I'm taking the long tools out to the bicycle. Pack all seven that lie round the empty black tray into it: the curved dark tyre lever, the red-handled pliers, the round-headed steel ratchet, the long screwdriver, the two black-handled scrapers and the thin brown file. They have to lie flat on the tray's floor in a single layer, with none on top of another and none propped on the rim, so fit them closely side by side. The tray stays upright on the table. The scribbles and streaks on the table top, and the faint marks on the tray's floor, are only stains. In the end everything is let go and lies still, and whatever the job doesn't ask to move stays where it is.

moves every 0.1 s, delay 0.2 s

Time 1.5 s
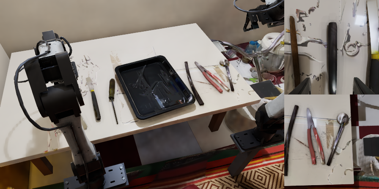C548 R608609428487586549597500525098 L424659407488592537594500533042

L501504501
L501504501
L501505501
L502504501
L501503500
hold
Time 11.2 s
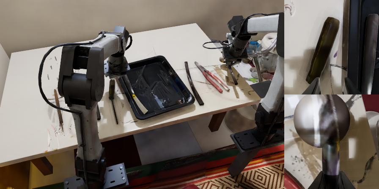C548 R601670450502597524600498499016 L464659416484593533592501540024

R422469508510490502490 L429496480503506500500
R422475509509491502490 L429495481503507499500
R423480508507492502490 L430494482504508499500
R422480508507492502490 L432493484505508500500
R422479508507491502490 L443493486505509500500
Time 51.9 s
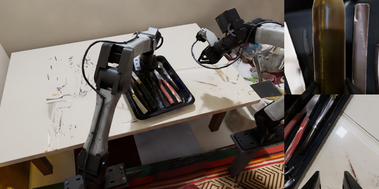C548 R561645425453581536562500579024 L504676440495593536598497519024

L500518497496500502490
L500518497496500502490
L500518497496500502490
L499516498497500501490
L499510499
L499503500
hold
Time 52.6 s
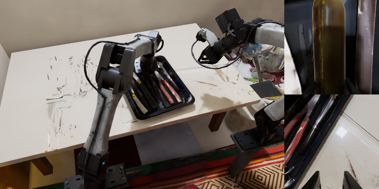C548 R561645425453581536562500579024 L504680439494594533598499519024

hold
L499500500500500500514
L499501500500500500507
hold
hold
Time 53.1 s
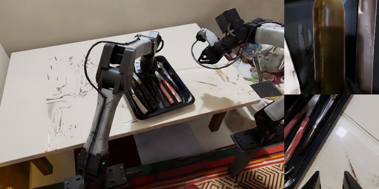C548 R561645425453581536562500579024 L504680439494594533598499519033

L499501499
L499501499
L499501499
L500494501
L501488503501500500500
L502481506
L503475509503500499500
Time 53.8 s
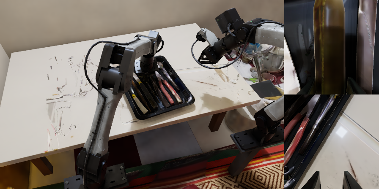C548 R561645425453581536562500579024 L504681438494595531598500519031

L502464507503500499500
L500457502
L490448487506503500500
L481440472510507500500
L471435455513511500500
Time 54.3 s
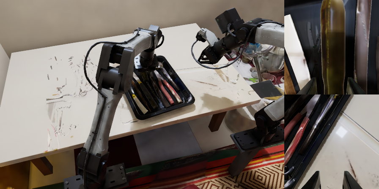C548 R561645425453581536562500579024 L503673436493595530598501518031

L465434450516513500500
L460447444516514501500
L459461441514516502500
L462471440512517502500
L465473443512517501500
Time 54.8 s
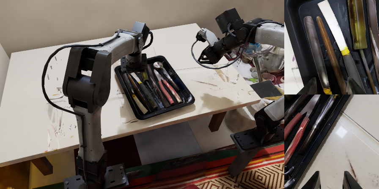C548 R561645425453580536562500579024 L488654414498588547600499505031

L473476452511516500500
L479479459510515499500
L489485472507514499500
L494490480505512499500
L501493489503509499500
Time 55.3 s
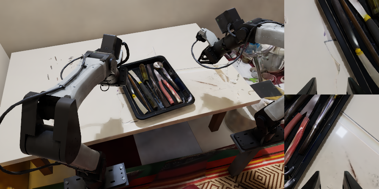C548 R561645425453580536562500579024 L474646394504581558600501492031

L503496494501506498500
L504496497501505498500
L503496497501504498500
L503496497501503498500
L503495497501502498500
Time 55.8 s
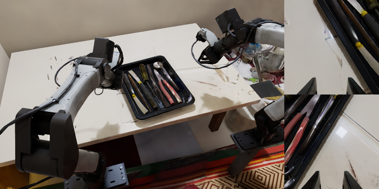C548 R561645425453580536562500579024 L473645392507581559599501486031

L502496498
L502497499
L501498499
hold
hold
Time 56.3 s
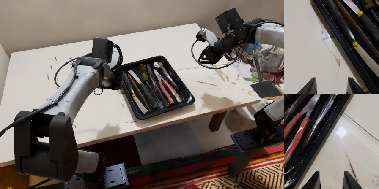C548 R561645425453580536562500579024 L474645391510580559599500484031

hold
hold
hold
hold
hold
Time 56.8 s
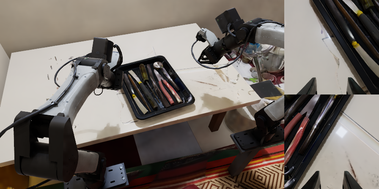C548 R561645425453580536562500579024 L474645391510580559599500484031

hold
hold
hold
hold
hold
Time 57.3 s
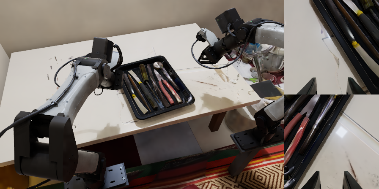C548 R561645425453580536562500579024 L474645391510580559599500484031

hold
hold
hold
hold
hold
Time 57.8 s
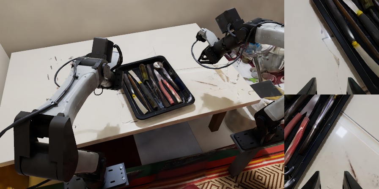C548 R561645425453580536562500579024 L474645391510580559599500484031

done
